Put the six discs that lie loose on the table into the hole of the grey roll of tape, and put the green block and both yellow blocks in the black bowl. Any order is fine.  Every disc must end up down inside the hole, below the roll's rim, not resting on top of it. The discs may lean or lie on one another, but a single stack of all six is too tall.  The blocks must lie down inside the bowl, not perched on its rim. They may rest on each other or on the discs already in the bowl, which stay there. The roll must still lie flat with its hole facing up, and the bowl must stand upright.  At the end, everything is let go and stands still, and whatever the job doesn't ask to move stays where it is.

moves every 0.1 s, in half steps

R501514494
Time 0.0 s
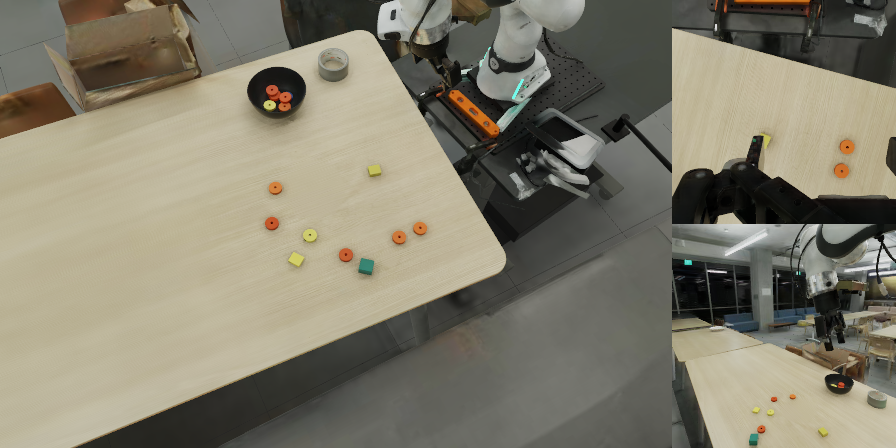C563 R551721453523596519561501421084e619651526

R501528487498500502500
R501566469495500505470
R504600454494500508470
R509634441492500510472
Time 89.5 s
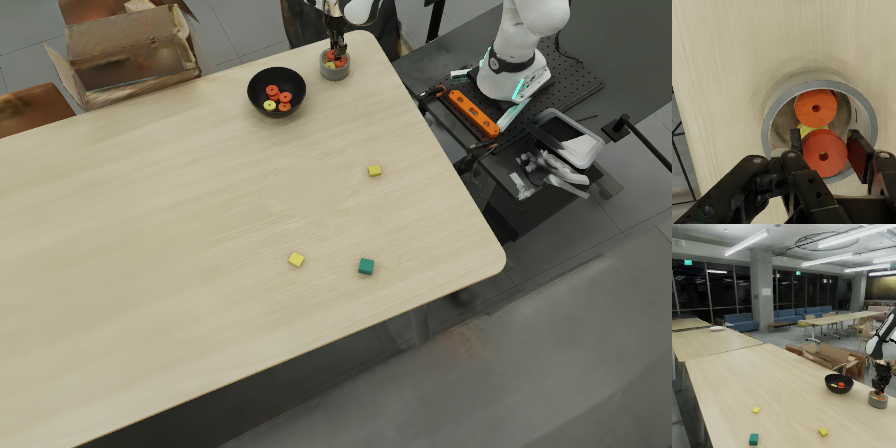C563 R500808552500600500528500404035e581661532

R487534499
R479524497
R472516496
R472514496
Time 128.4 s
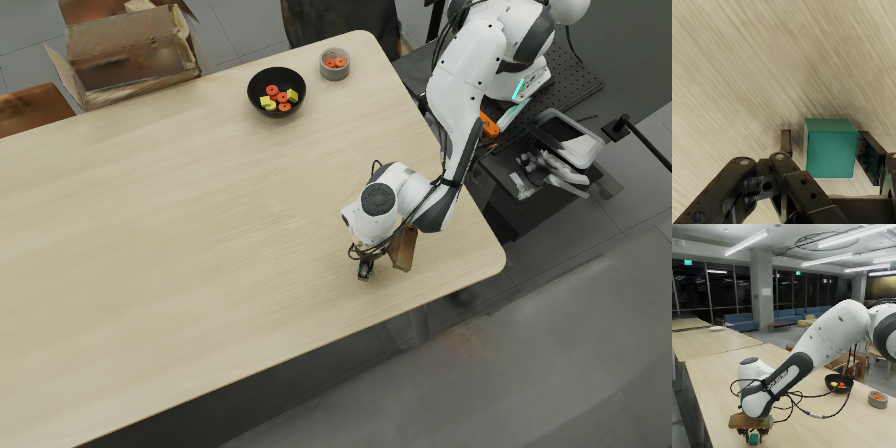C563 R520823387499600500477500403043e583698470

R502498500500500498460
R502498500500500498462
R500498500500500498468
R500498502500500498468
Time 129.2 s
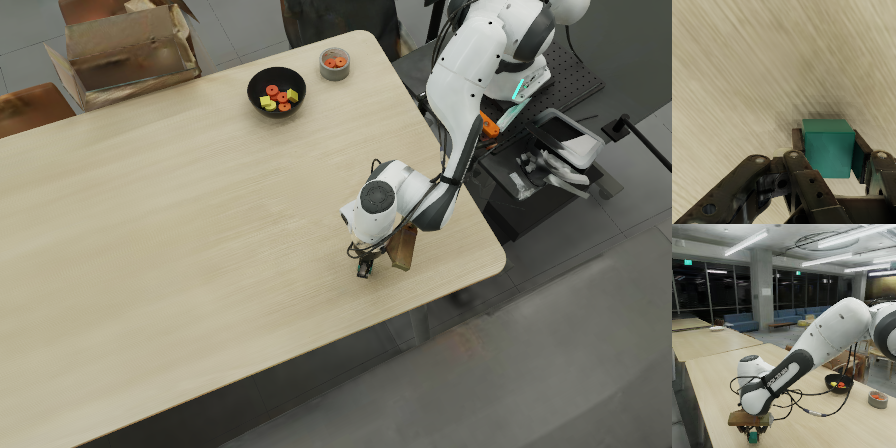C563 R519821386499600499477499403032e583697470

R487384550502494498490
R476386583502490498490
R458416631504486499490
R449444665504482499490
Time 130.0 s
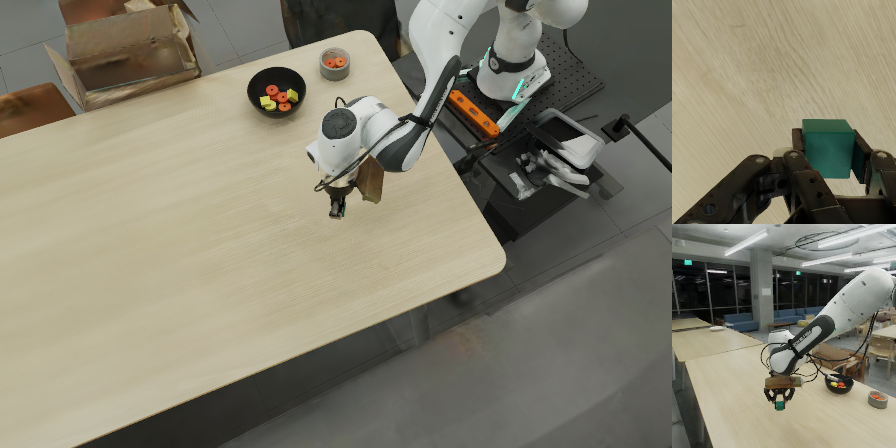C563 R501803420501600500487500401032e579679488

R446492676500476502490
R445490674500476502490
R445488672498478502490
R444488670498478502490
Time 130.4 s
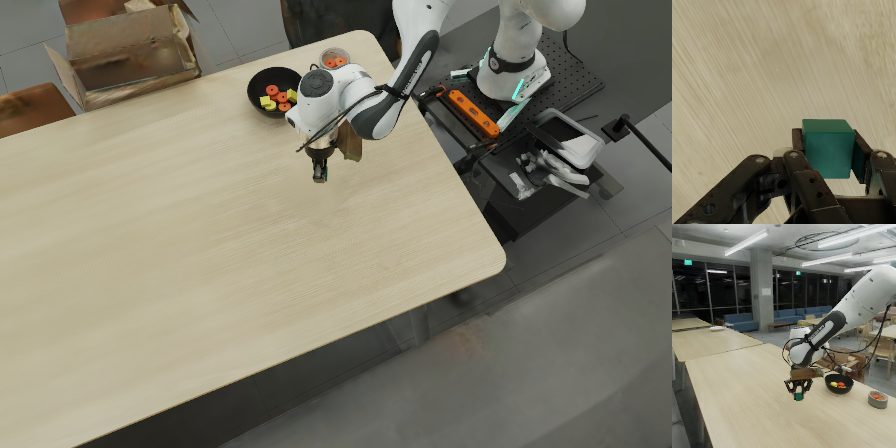C563 R489803446501600501496501400032e575675498

R444490669498478502490
R443490665498478502490
R442492661498478500490
R440492659498478500490
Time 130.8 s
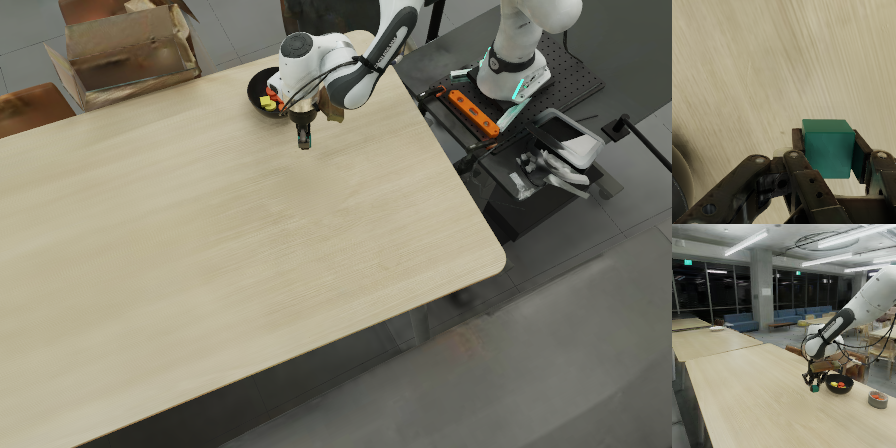C563 R478802472501600501505501400032e572673507

R440492659498478500490
R437494658498478500490
R432494655498478500490
R428494654498478500490
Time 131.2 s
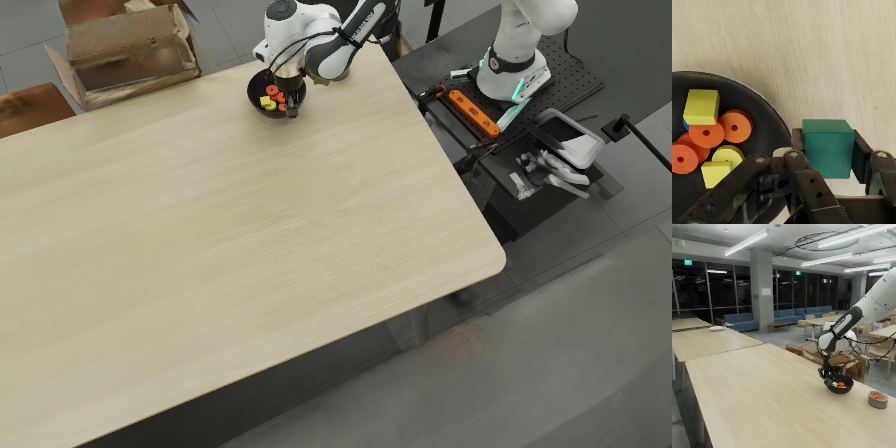C563 R468801497500600500513500401032e568673516

R429500639500478500490
R432504626500480498490
R447508590500484498490
R458508561500486498490
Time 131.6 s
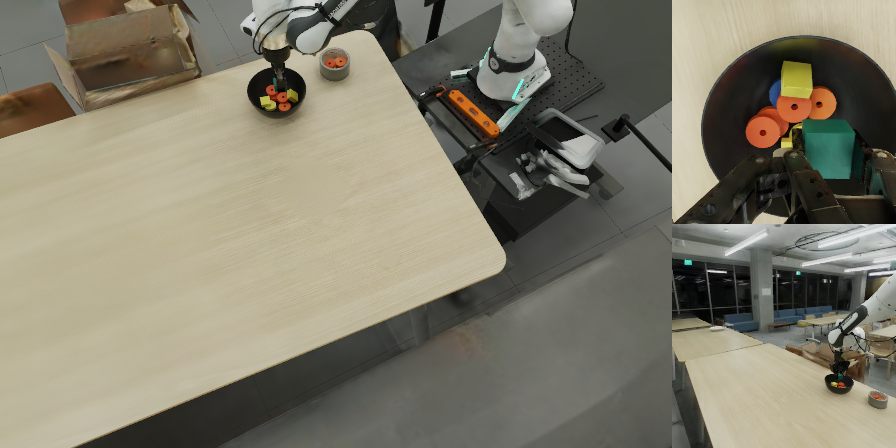C563 R460801517500600500520500402032e564676522

R474508529500490498490
R485506507500492498490
R491506498500494498490
R493504497500494498490
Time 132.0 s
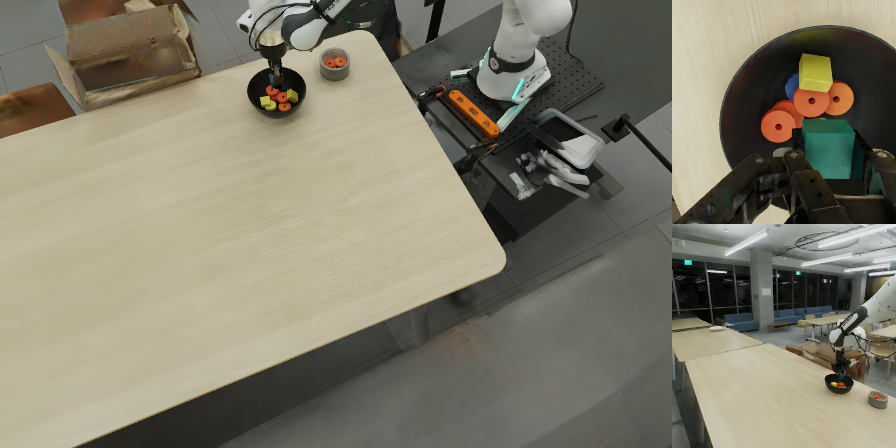C563 R458801519500600500522500402032e562677523

R495504497
R495502497
R496502499
R496502501
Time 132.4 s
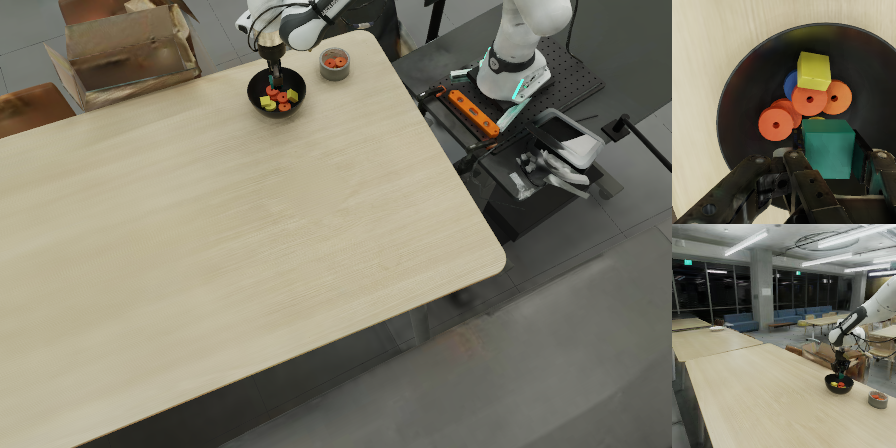C563 R457801518500600499523499403032e562678523

hold
hold
hold
hold
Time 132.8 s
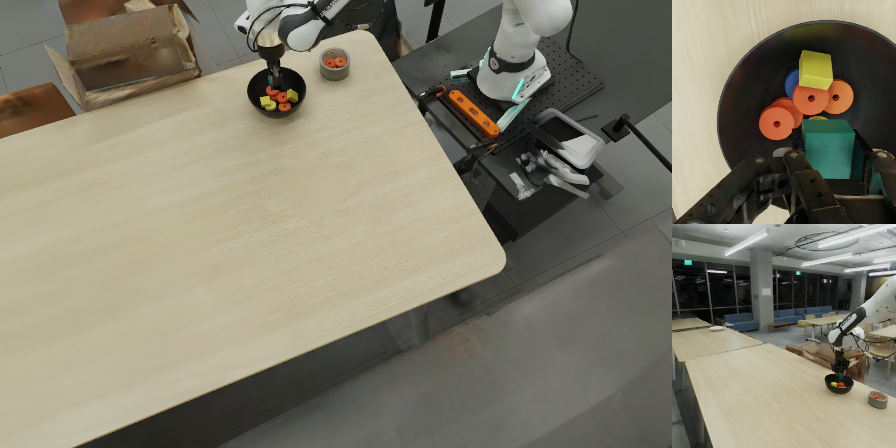C563 R457802519500600500524500403032e561678523

hold
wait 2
R502508500
R504516499
R504536499
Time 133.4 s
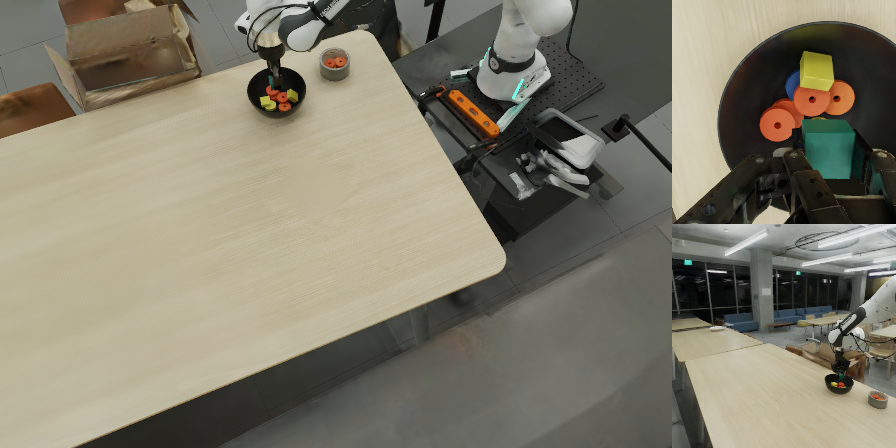C563 R457802519501600500524500403032e561679522

R502552500
R500558498
R496558499
R493546497
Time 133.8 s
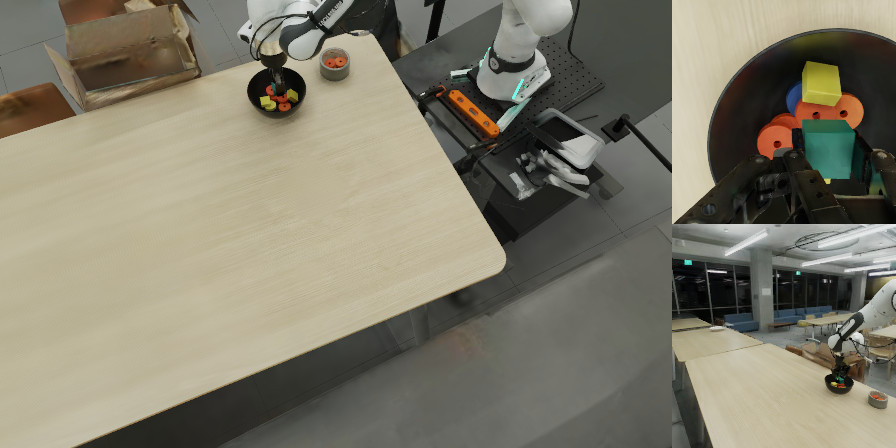C563 R459810519502600500524500403032e559682522

R491536496
R491520496
R490510494
R490504494
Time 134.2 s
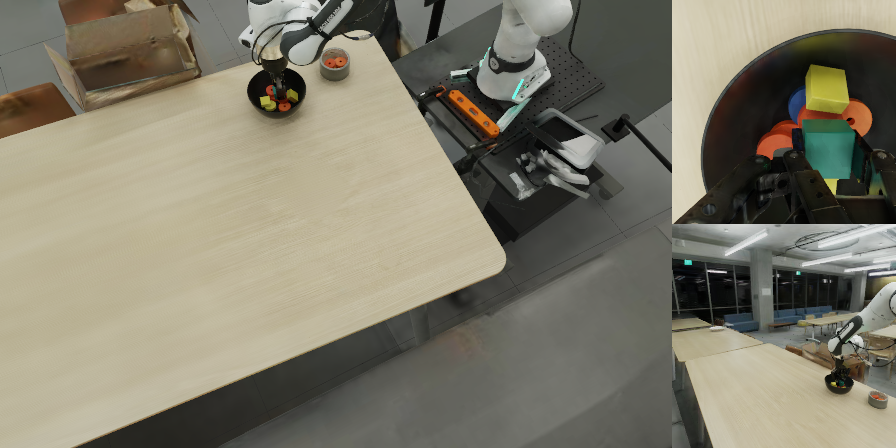C563 R459813519502600501524500403032e557683522

R490502494
R490502494
R494504493
R497504495498500502514
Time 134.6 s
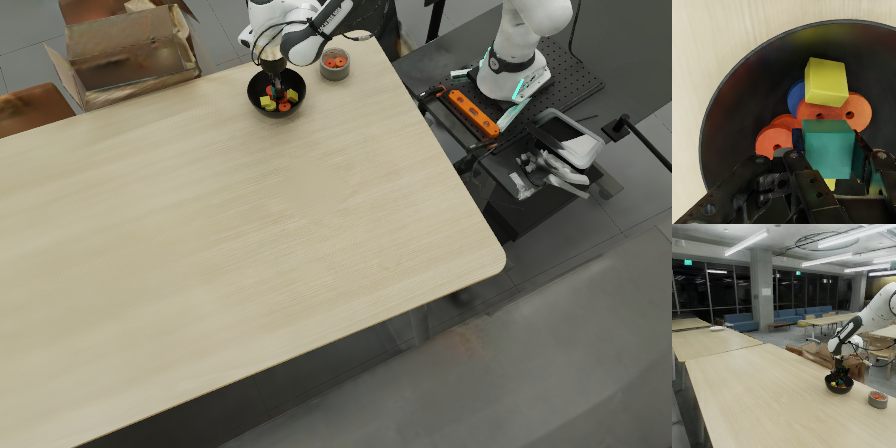C563 R457813519501600500524500403032e557684521

R500504498498500502510
R500502502498500500510
R503500503
R503500503
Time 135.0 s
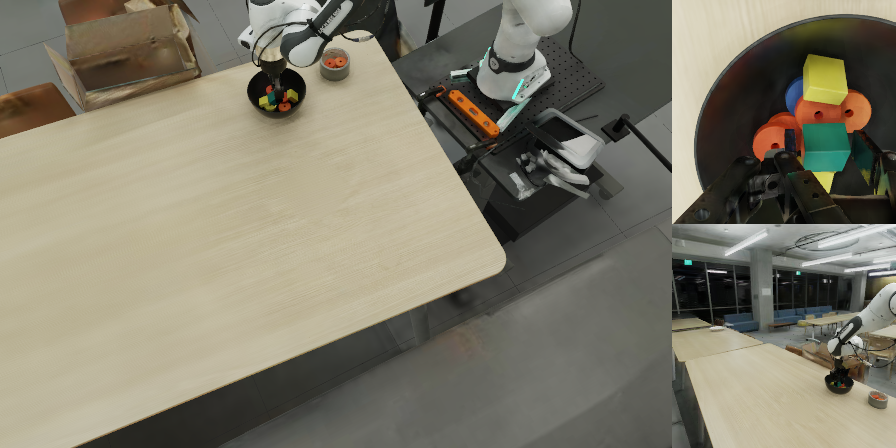C563 R457814519500600500524500403042e557684522

R503498503
R504498501
R504498499
R503498497
R504498499
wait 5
R502486502
R502474502
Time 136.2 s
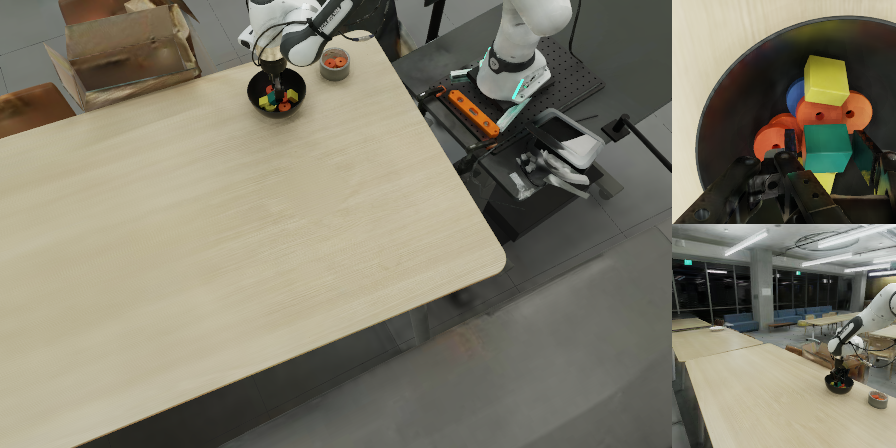C563 R457814519500600499524499403042e557683522

R500442500
R498412498
R480388494
R459374493
